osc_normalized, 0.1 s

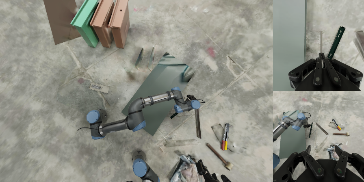R 368 -453 556, 46 -3 -89, -2 -100 2, 87. L 718 -252 52, 10 3 -99, 21 -98 -1, 5. Camera 304 33 1230, 14 14 -98, 70 -71 0

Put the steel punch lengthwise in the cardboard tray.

[0.000, 0.000, 0.000, 0.000, 0.000, 0.000, -0.99, -0.068, -0.008, 0.088, 0.000, 0.000, 0.000, 1.00]
